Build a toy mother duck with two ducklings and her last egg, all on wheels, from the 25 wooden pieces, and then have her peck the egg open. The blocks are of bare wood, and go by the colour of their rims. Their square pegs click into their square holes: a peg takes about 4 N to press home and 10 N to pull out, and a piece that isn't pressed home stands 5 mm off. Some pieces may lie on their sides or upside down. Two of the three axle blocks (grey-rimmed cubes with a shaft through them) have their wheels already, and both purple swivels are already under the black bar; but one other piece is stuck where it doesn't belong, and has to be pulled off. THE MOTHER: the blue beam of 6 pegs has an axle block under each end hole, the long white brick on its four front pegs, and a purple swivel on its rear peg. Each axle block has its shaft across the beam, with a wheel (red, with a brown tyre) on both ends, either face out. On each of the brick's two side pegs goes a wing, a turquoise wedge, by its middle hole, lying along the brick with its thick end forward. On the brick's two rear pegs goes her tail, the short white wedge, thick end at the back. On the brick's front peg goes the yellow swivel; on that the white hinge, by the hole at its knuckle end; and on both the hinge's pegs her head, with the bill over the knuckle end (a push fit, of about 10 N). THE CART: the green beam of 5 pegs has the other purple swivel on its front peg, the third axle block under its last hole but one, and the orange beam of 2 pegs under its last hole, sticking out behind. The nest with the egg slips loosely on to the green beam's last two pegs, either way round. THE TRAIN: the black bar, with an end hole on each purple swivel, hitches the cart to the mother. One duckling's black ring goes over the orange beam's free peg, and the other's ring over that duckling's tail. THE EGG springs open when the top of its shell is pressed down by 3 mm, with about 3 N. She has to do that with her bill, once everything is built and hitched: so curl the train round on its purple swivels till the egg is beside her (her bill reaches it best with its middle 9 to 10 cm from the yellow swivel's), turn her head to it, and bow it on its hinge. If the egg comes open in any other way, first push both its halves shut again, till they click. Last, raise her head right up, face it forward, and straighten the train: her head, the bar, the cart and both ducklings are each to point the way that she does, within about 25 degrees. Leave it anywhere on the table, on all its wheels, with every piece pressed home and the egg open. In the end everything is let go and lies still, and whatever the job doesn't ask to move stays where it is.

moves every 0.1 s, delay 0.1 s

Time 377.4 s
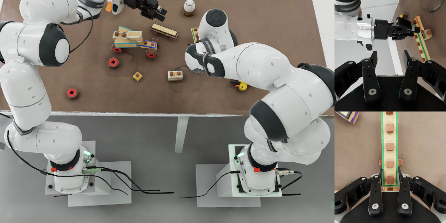C569 R539778428496596526599500517032e577659315 L500740445588523458486596523051e404677370

R504518490496500500490
R505520489496500500490
R505522488495500500490
R505524487495500500490
R505524487495500500490
R500500500500500500490
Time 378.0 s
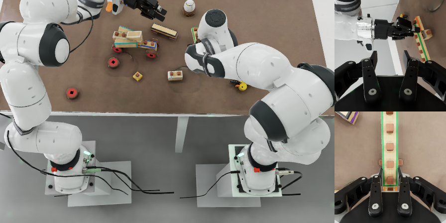C569 R538778428496596526599499516032e577659315 L500740445588523458486596523051e404677370

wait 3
R500501500
R500502500
R500503500
R500504499
R500505499
R500506499498500501490
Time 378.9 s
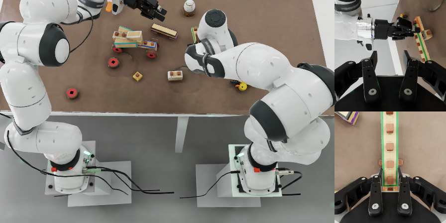C569 R538778428496596527599499516032e577659315 L500740445588523458486596523051e404677370

R500507498
R500508498
R500509498
R500511498
R501512496497500501490
R501514494496500501490
R501515492495500500490
R502517491495500500490
